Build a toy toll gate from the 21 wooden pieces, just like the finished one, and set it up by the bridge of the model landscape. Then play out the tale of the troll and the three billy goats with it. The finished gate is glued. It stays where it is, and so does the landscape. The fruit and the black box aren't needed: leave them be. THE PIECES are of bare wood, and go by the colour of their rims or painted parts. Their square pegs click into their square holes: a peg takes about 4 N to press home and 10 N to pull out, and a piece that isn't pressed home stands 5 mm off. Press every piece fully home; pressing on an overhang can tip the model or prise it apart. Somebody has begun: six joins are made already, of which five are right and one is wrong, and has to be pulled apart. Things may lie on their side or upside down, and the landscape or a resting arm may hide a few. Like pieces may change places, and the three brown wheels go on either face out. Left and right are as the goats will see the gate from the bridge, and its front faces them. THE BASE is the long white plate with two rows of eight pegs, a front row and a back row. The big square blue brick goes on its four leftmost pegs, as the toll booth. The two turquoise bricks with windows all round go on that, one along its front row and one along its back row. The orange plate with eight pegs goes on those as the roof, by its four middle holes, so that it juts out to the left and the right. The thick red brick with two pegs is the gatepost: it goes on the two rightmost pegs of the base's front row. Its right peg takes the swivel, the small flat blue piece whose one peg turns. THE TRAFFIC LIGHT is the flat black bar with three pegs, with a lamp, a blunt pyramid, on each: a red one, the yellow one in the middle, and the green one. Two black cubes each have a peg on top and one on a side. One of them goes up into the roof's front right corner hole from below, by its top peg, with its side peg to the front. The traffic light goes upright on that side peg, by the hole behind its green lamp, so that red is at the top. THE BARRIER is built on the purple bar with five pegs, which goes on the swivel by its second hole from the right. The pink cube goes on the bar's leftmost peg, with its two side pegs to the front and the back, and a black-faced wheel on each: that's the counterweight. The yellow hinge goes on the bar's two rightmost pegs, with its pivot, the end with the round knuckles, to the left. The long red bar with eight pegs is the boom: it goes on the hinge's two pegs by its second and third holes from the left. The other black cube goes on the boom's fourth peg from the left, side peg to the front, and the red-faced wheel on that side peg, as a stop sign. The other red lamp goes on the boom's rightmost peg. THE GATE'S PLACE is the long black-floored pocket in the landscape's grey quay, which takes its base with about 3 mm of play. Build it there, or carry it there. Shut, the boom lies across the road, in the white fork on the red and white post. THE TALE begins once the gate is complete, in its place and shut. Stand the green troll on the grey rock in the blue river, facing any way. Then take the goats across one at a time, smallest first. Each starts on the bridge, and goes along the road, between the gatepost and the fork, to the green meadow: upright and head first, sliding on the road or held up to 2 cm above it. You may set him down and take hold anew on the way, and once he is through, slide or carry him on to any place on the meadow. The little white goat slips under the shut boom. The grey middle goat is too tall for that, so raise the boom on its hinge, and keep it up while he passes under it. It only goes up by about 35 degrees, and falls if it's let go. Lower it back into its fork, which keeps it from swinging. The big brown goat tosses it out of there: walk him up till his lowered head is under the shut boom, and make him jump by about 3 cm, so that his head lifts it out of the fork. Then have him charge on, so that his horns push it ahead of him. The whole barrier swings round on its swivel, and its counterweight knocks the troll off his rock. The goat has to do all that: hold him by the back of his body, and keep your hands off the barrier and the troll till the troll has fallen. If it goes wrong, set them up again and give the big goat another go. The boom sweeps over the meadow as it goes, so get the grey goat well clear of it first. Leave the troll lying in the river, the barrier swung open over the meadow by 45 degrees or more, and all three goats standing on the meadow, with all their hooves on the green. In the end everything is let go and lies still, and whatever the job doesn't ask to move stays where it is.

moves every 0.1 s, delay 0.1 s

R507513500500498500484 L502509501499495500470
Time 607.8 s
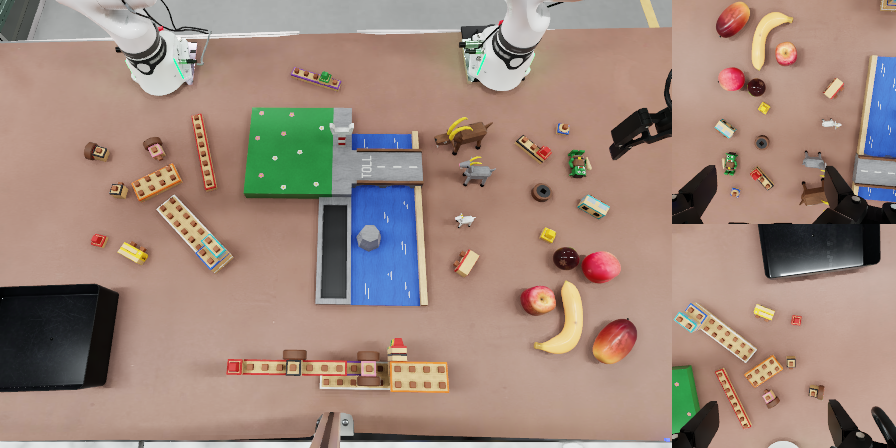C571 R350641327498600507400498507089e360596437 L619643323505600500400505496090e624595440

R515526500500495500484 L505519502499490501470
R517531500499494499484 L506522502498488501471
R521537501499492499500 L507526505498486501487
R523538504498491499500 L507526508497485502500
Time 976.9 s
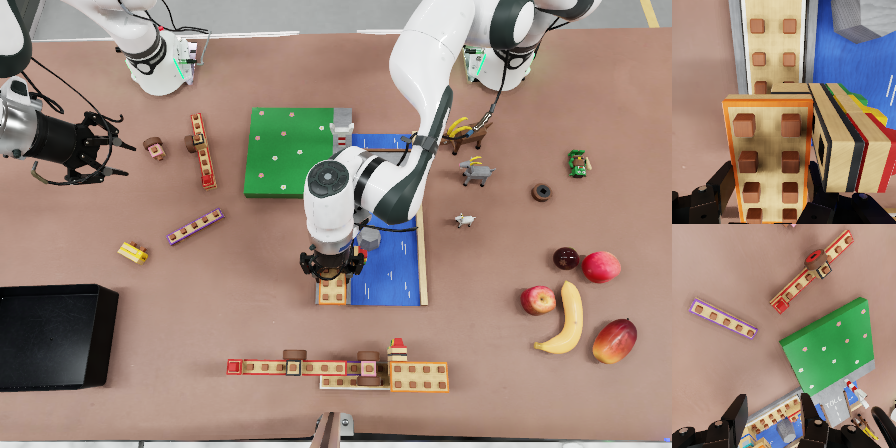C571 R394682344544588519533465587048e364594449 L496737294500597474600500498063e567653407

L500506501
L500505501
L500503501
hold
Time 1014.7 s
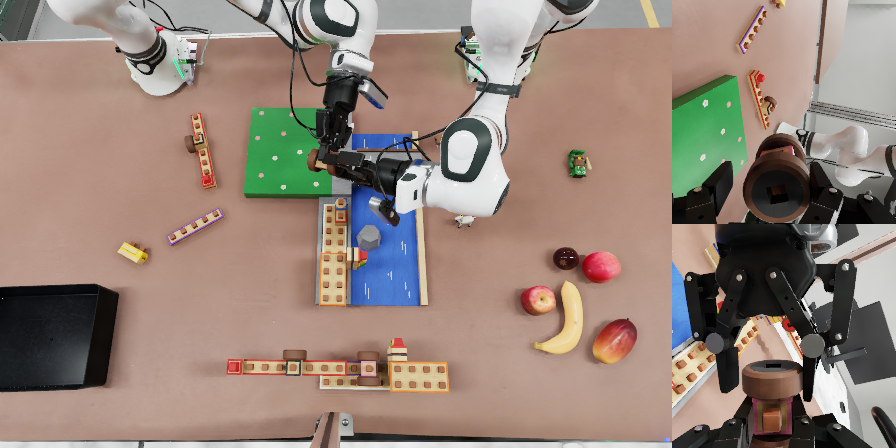C571 R494699352478533408457412479032e406616424 L494701351414535537462407500068e584614423

R494505502 L502497500
R496502501 L502497500
L502498501
L501498501
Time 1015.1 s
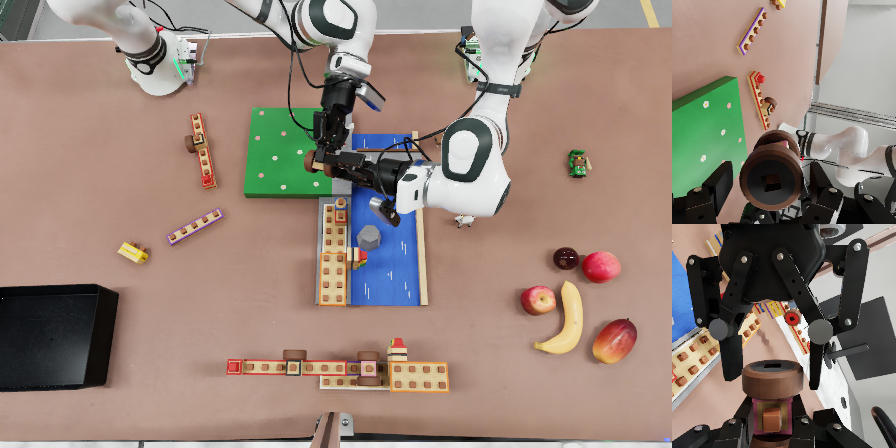C571 R492701352476535409457412478032e406616423 L495701350414535537462407500068e584614423

L501498502
L501498502
L501498502
L501498502
L501498502
L501498502
L501498502
L501498502
L501499502
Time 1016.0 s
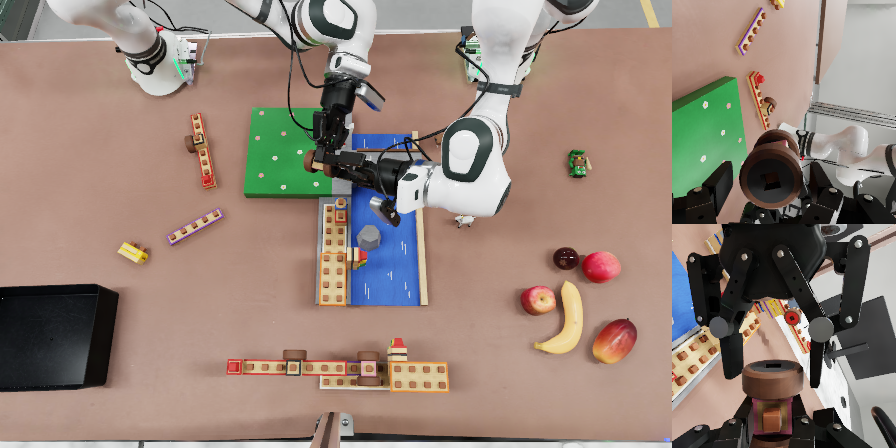C571 R492701352476535409457412478032e406616423 L495700350414535537463407501068e584614423

hold
hold
hold
hold
hold
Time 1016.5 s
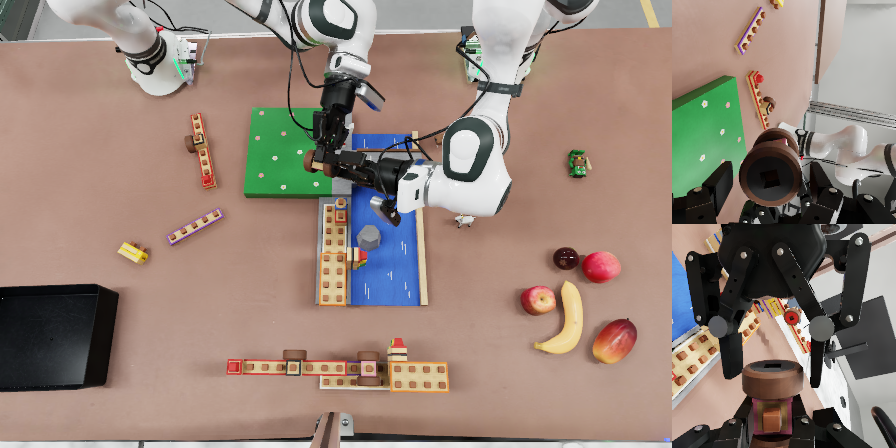C571 R492701352476534409457412478032e406616423 L495700351414535537463407500068e585613423

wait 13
L505498497
L510496495
L514494493
L518493493
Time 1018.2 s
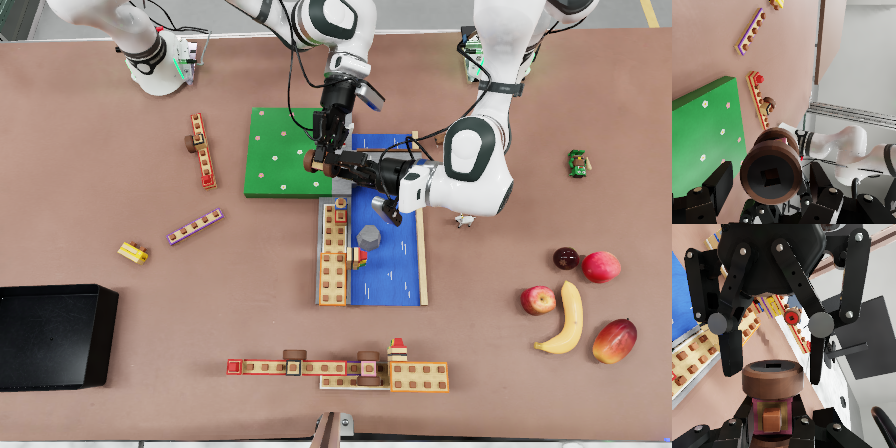C571 R492701352476534409457412478032e406616423 L496700350414535536463407500068e585613423

L522493495
L525493496501501499500
R486504499503500498490 L534493497500502496500
R472508497506501496490 L541492498499502494500
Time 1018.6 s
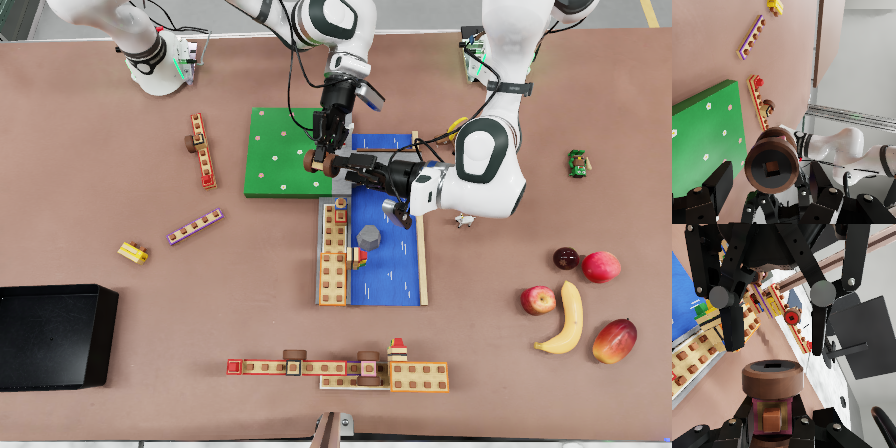C571 R492701352476535409457412478032e405616423 L501698347413535535463407500068e587612423

R468508496507501496490 L538491499499502494500
R460509494508500494490 L541489500499501493500
R456509494509500493490 L544490502498501492500
R452510496510500492490 L549490502498501491500
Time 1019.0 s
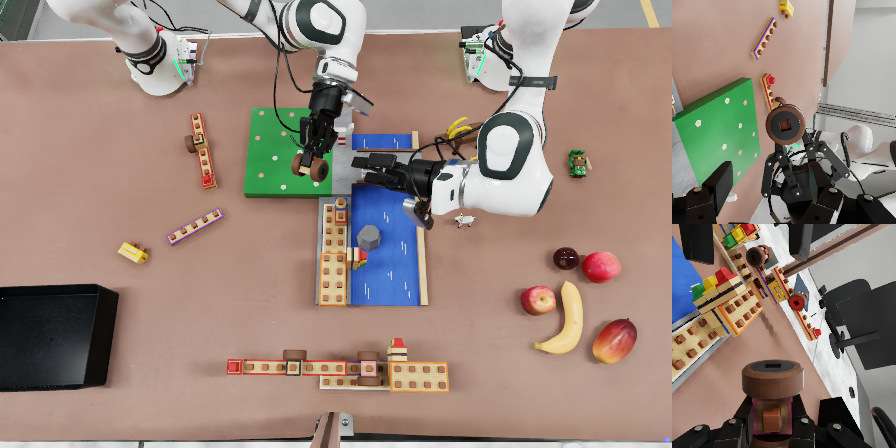C571 R483704350475541413454415473032e400612424 L512696346416541535458409503068e591609424

R463506498508499493490 L536492502499500493500
R463505499508500493490 L536492501498500491500
R462507500509500492490 L538494501498500490500
R458509500511501492490 L543494500497499487500
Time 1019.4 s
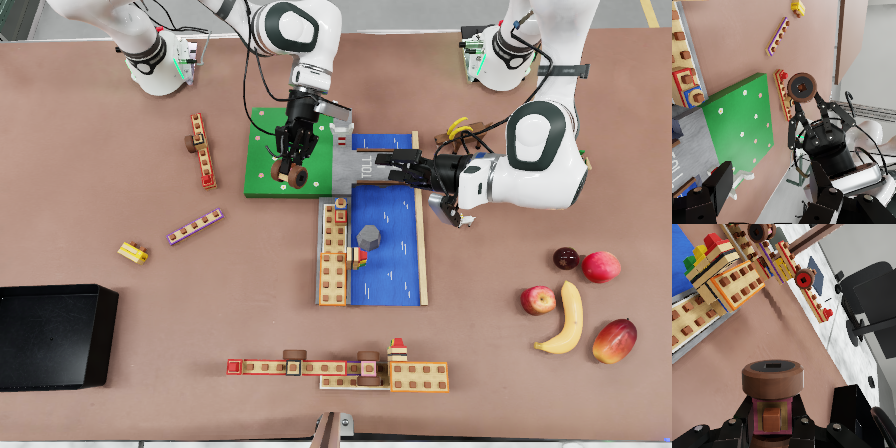C571 R471708349476551417449421466032e391605428 L524693346419547535453412507068e597605427

R466505500508500493490 L533494500498499490500
R464504499508500494490 L535492500498498490500
R463505499510500493490 L538492500498498489500
R459507499512501493490 L544492499497498487500
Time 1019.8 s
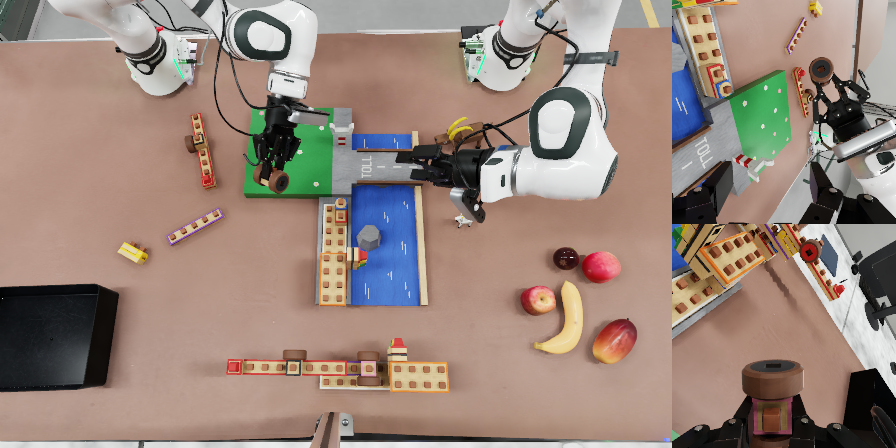C571 R460711348478560423443428460032e384601433 L535692346423555533446417511068e603602430

R467502497509500494490 L534491499498498489500
R465501496509500494490 L535489499498498490500
R464503497511500494490 L538489499498498489500
R460505497513500493490 L544490498497498487500
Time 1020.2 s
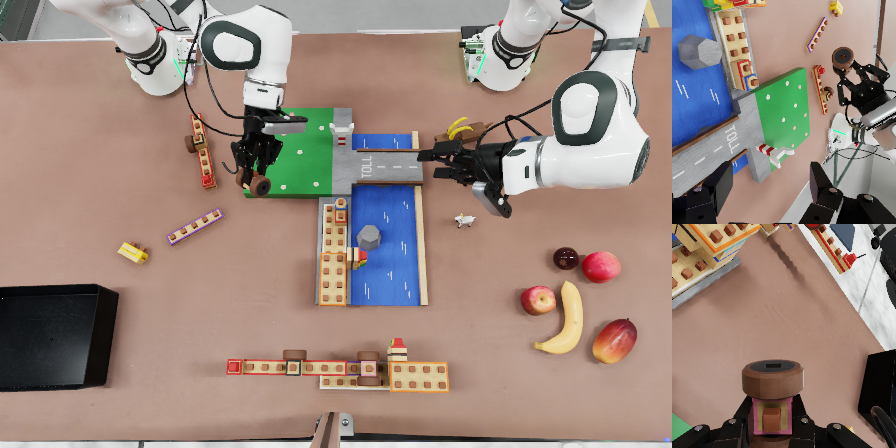C571 R448715347480571433436438454032e379597440 L548691346429564531437424514068e611598433

R469501496509499494490 L533490497497497490500
R468501495508500494490 L534487497497497490500
R466503497510501493490 L538488497497497489500
R462505497512501492490 L544487496496497488500
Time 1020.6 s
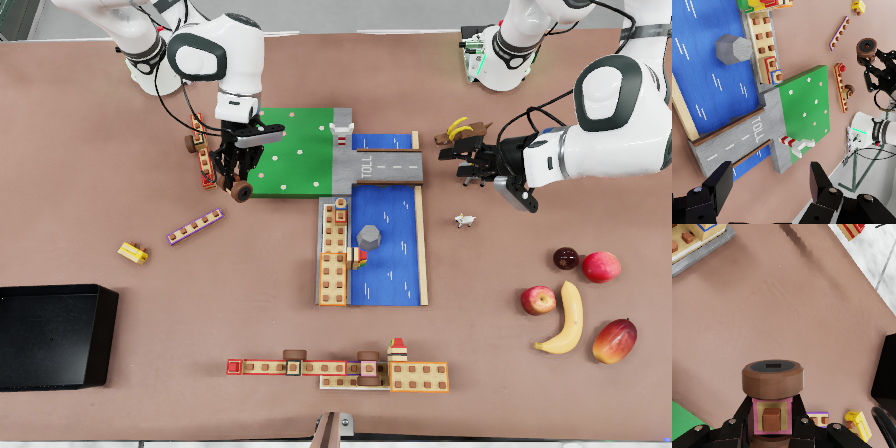C571 R438718346481579441432446450032e376596444 L558690345435570529431430516068e618597436

R470502496508500494490 L534487496497497491500
R468501495508500494490 L535486496496497491500
R467503496510500493490 L539486495496497490500
R462505496512501492490 L546486494496497489500
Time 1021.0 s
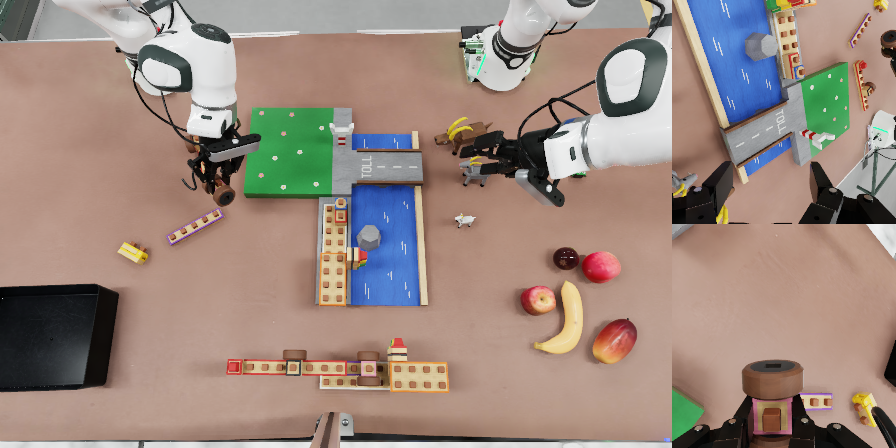C571 R427721345484586452427457447032e374595446 L569688346442577527425437519068e626595440

R471501494507500494490 L535486494497496492500
R469501493507500494490 L536486493497496492500
R468503494508501494490 L537487494497496492500
R462505494510501493490 L541487493496496491500
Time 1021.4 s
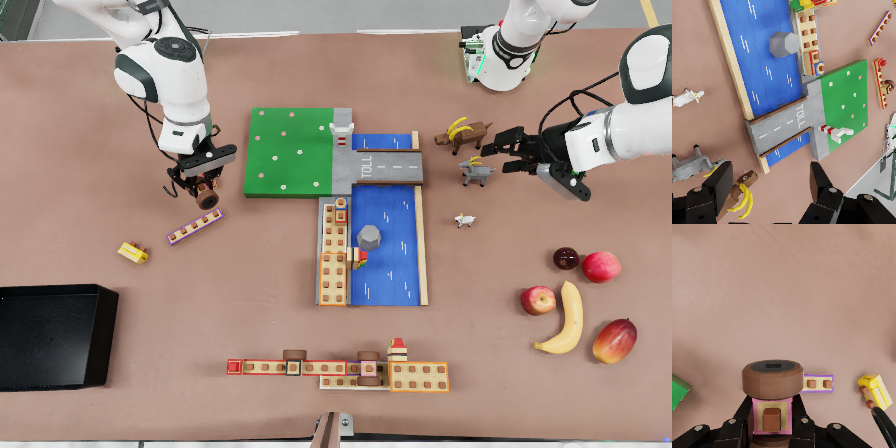C571 R416724344487592464423467445032e372595447 L580686345447581524421443521068e632595443

R471502493506500495490 L532487494497496493500
R469503492506500495490 L530486494497496493500e512499512
R468505492508501494490 L529486495497496493500e510499512
R462508492510501494490 L532487496497496492500
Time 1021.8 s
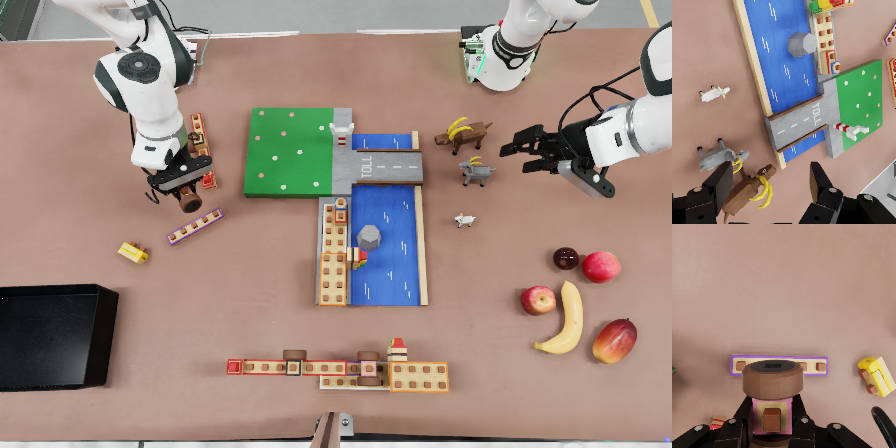C571 R406726343491596474420477445032e370595446 L589685344451585522418447523068e636595445

R469506492507500496490 L525488496498496493500
R469510490508501497490 L517489497499496495500
R469515489509501497490 L510490498500497496500
R465519487511501496490 L507491499500497496500
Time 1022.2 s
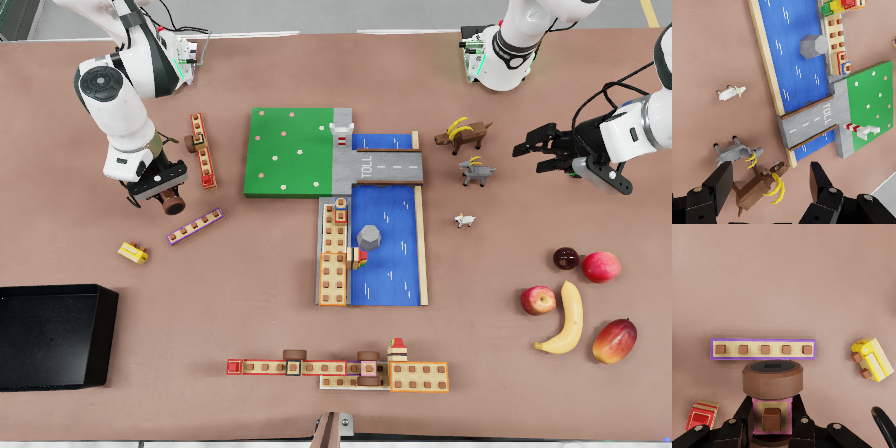C571 R395728343494598482417485446032e368595444 L594684344453586519417450523068e638595447

R466525480511502496490 L507492499501497496500
R472528476511501496490 L507492498501497496500
R480528475509501496490 L507492498500497497500
R489525477508500496490 L505492498500498498500
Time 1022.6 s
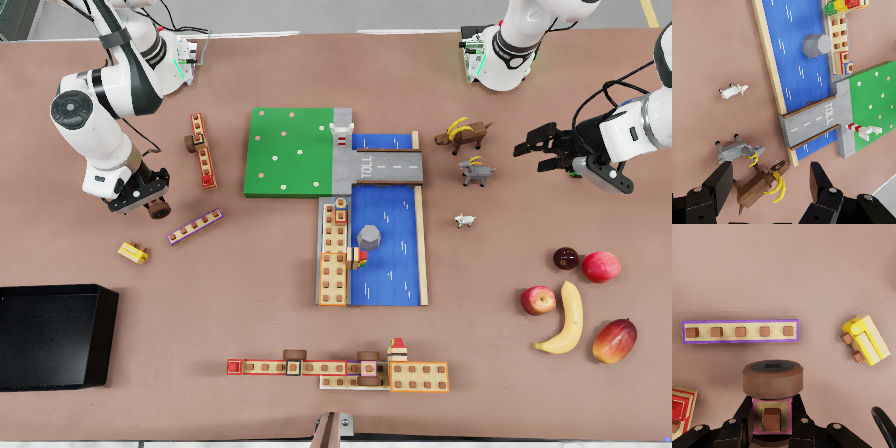C571 R384734342496600493415493448032e366596438 L595684344455587519415451522068e638595447

R497522479505499497490 L503494498
R501518481503499498490 L501496499
R504515483e505510475
R504513484e506509479
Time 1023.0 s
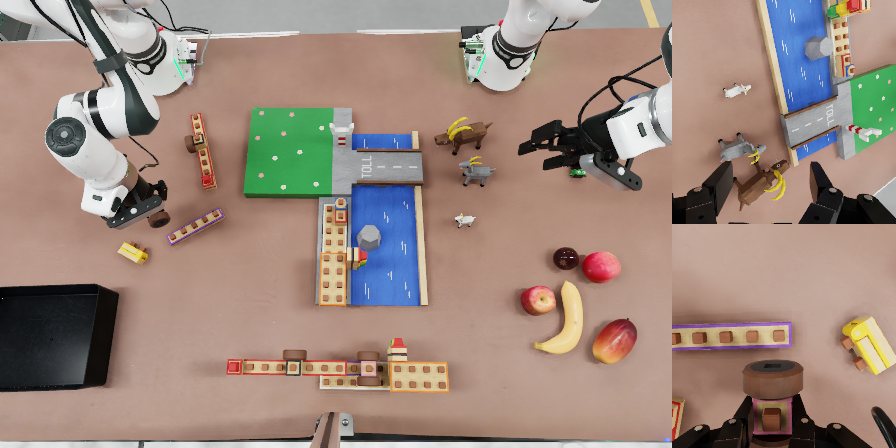C571 R382740338499600498414498449032e365599429 L596681344455588518415452521068e639595448

R504512484501498499490 L500502499
R505511484 L500502499
R504512484 L500502499
R503512484 L500502499
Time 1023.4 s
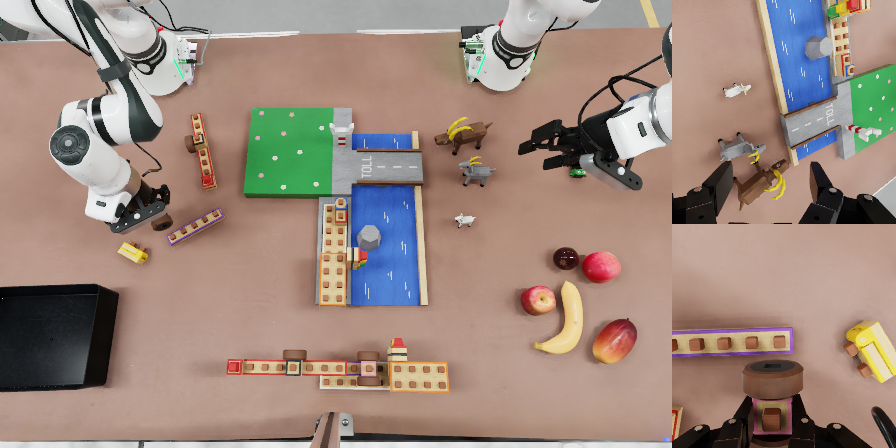C571 R383742337499600500414499449032e366600426 L596681344456588518415452521068e639595448

R502510486 L500502499
R501508487 L500502499
R501505487 L500502499
R501504488 L500502499
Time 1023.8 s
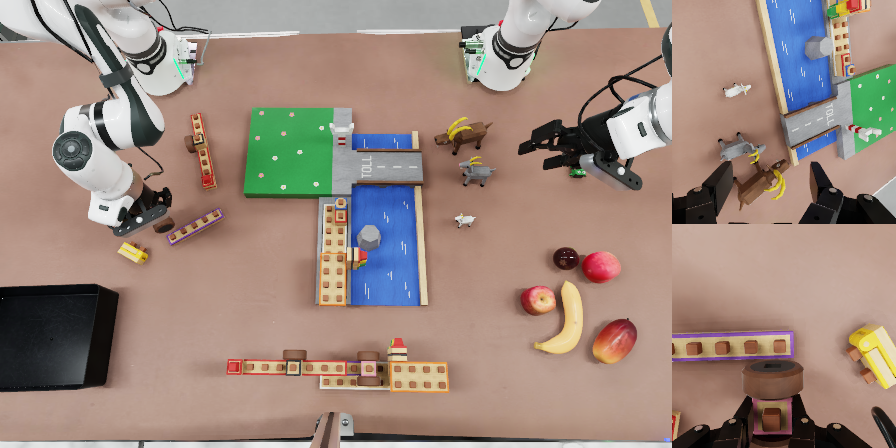C571 R384744336499600501414499449032e367601424 L596681344456588518415452521068e639595448

R501504488 L500502499
R501504489 L500502499
R501504492 L500502499
R501503495
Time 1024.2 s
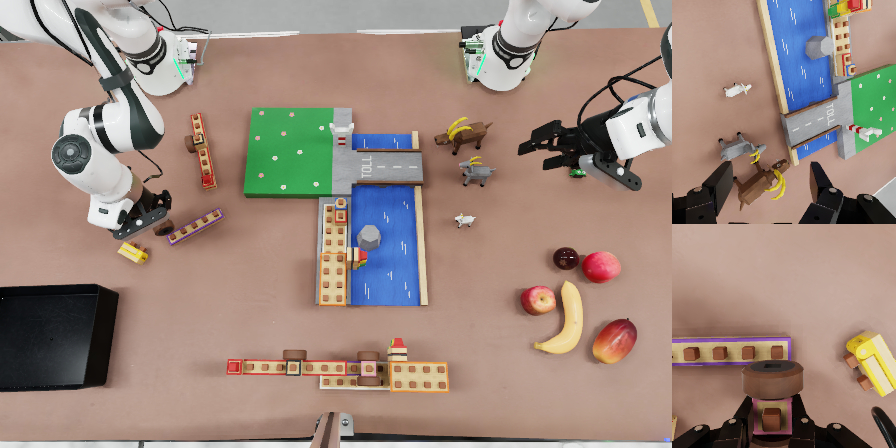C571 R384744334499600500415499448032e367602423 L596682344456588519414453521068e639595448

R500502498
hold
R500498501
R500498502
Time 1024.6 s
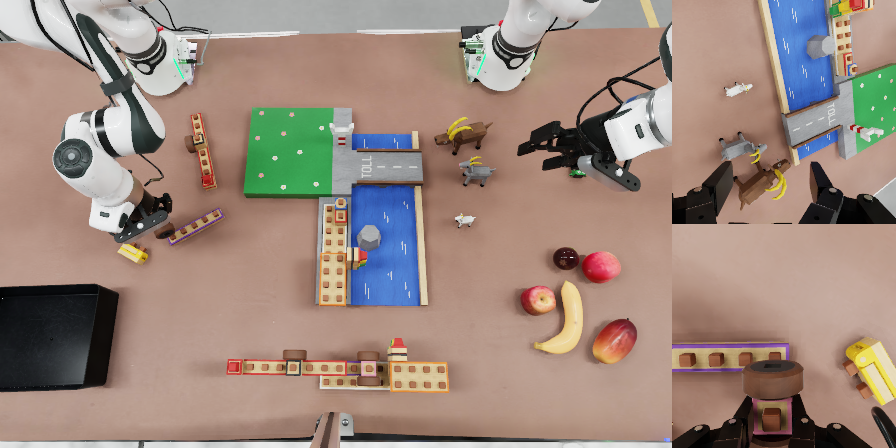C571 R384746333499600500415499447032e367603421 L596682344456588519414453521068e638595447

R500498502
R500498502
R500498502
R500498502
R500498502
R500498502
R504500495499501499490
R507502489
R507502490
R509505487499500499490
R509508485498501498490
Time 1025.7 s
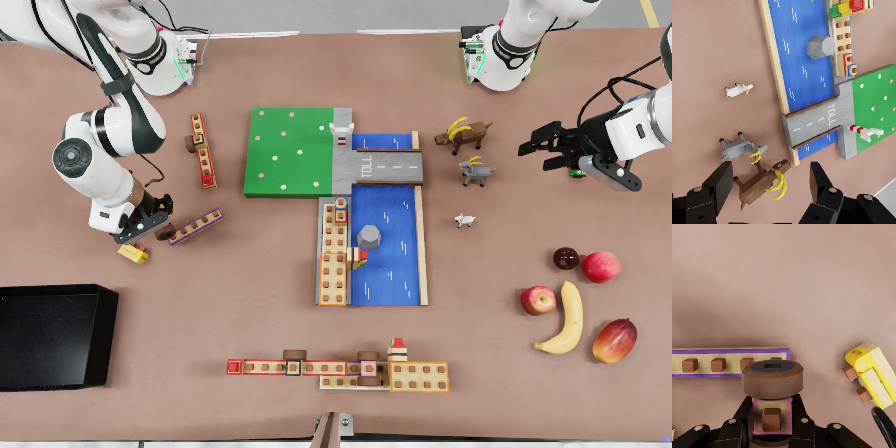C571 R385745332500600498415499448032e367603421 L596682343456588519414453521068e638595447

R510510484
R508511486
R507513489
R505515491
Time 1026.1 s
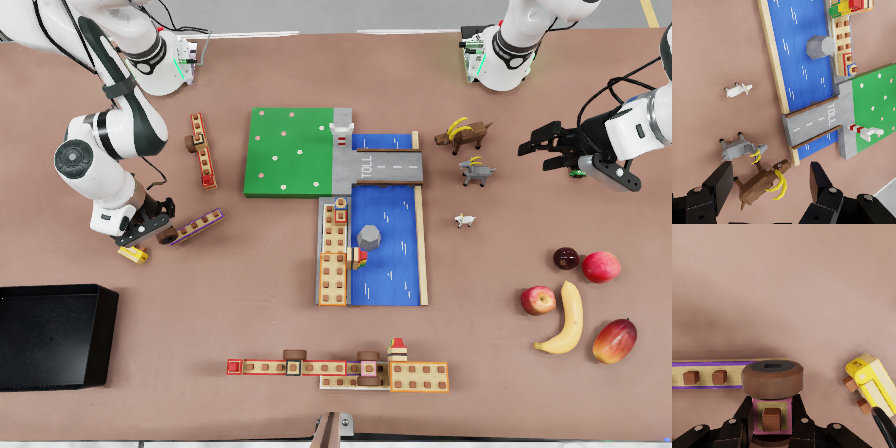C571 R387745329502600496415499448032e368604420 L596682343456588519414453521068e638595447

R504515493
R504516494
R503515495
R503512495
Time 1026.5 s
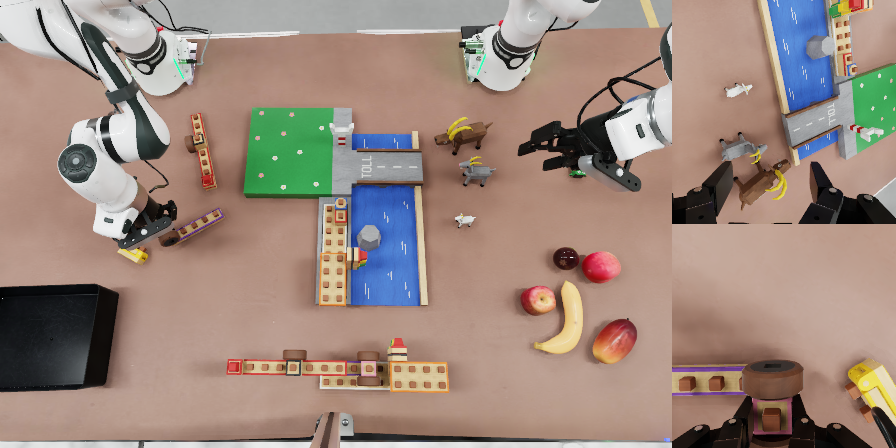C571 R387748328502600496415500448032e368605418 L596682343456588519414453521068e638595447

R503510495
R503508495
R503507494
R503506494
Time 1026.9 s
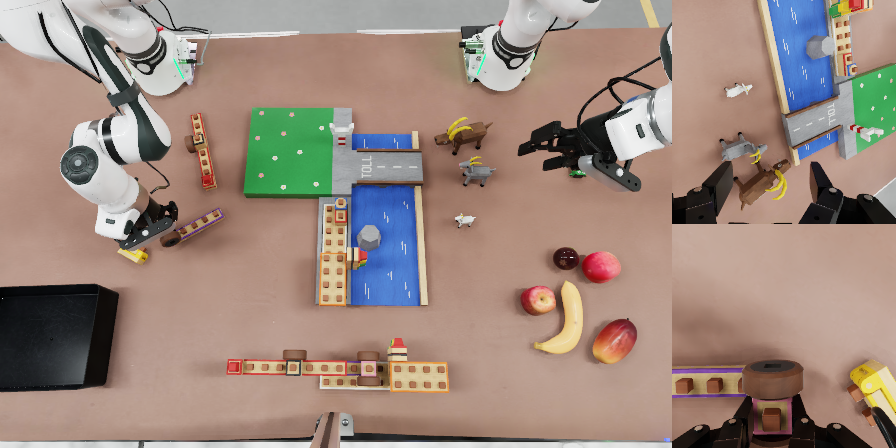C571 R387749328502600496415500448032e368605417 L596682343456588519414453521068e638595447

R503507495
R503506496
R502505497
R501503498
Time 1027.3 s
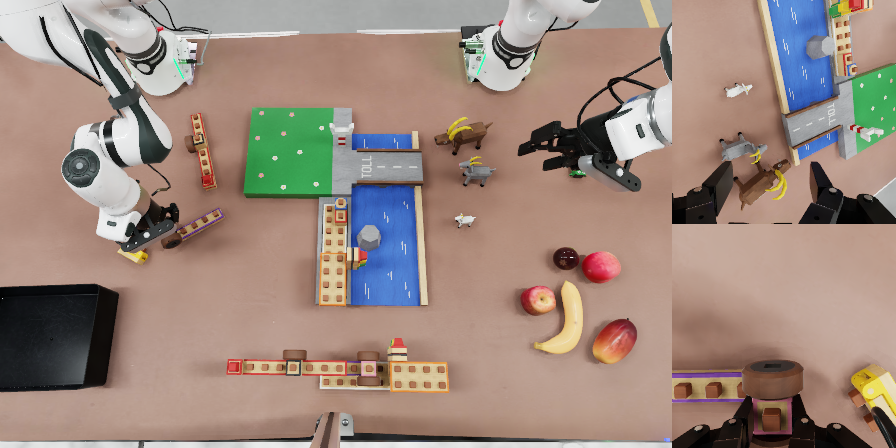C571 R388750327502600497415500448032e368606416 L596682343456588519414453521068e638595447

hold
hold
R499498501
R499498501
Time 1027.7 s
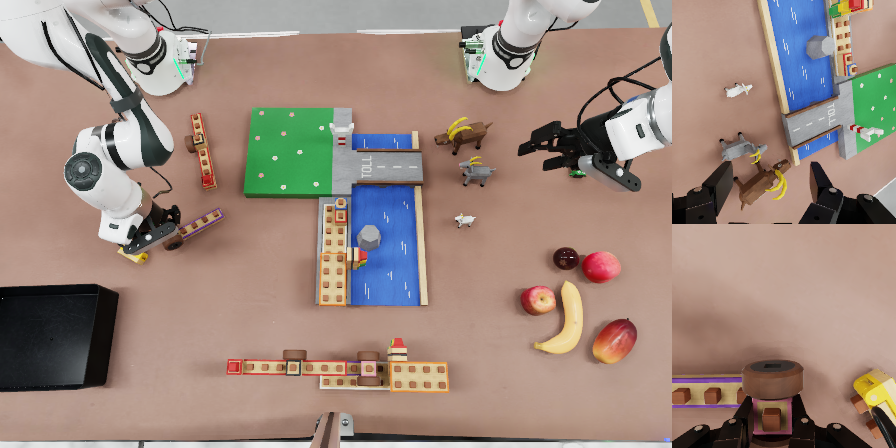C571 R388751327502600497415500448032e368607414 L596682343456588519414453521068e638595447

R499498501
R498498501
R499498501
R499498501
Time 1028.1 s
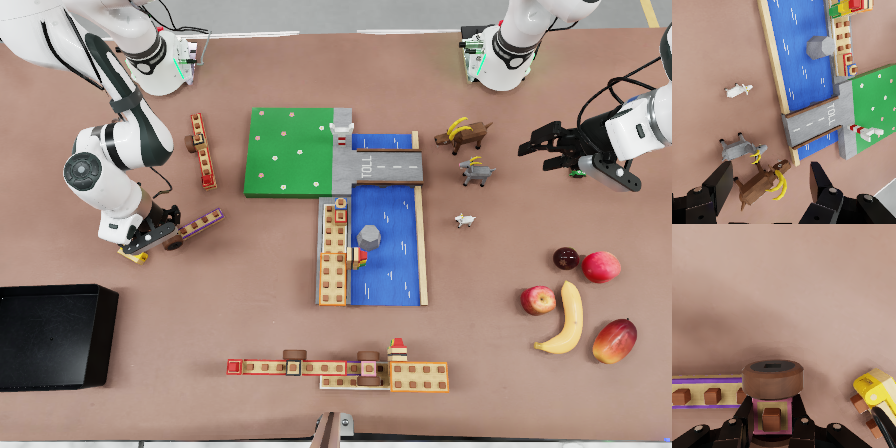C571 R388751327502600497414500449032e368607414 L596682343456588519414453521068e638595447

R499498501
R499498501
R499499501
R499500501
hold
hold
R499501501
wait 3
R499502501
R499502501
R499502501
R499502501
R499502500
hold
hold
R500502499
R500502499
R500502499
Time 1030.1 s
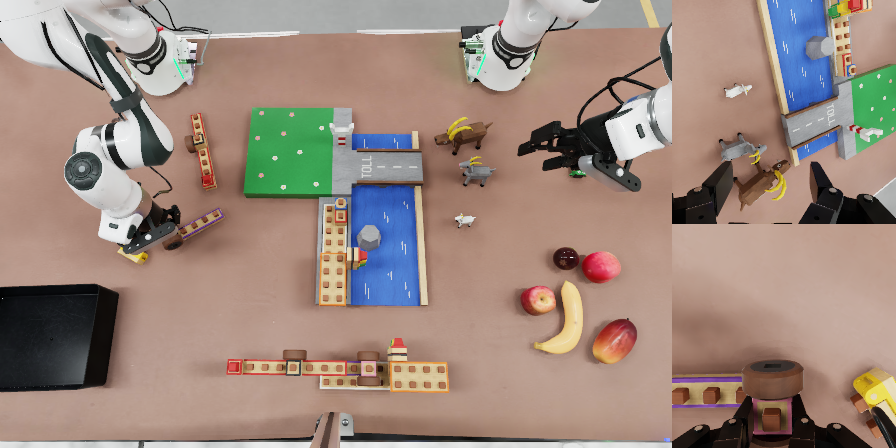C571 R388751327502600497414500448032e368607414 L596682343456588519415453521068e638595447

R500503499
R500504499
R500505500
R500505500
R500507501
R500508502
R499509503
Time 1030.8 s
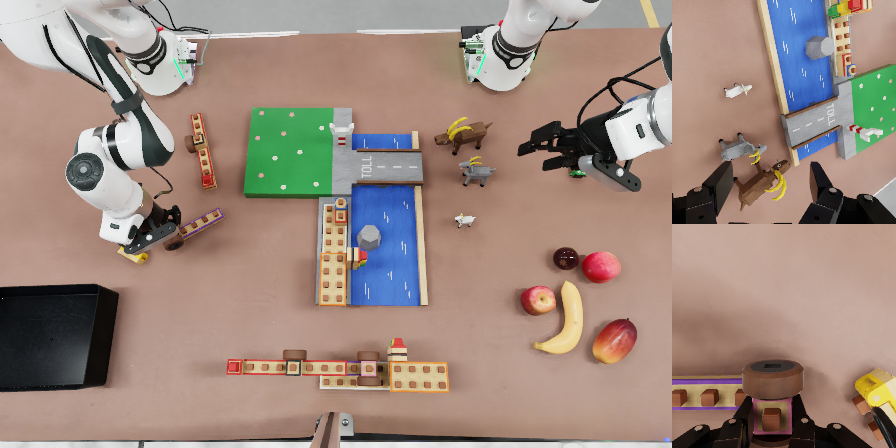C571 R388753327502600497414500448032e368607414 L596682343456588519415453521068e638595447

R499509504501500500490
R499511505
R499513506503500500490
R499514506503500500490
